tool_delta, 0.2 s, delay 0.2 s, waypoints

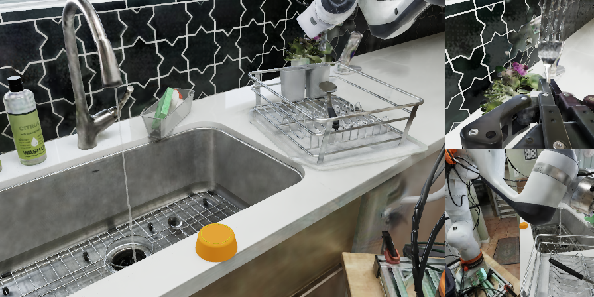R 299 214 1228, 18 26 95, 97 9 -21, 5. Camera 733, 0 46 89, 100 0 0

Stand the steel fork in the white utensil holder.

R489494526506508499495
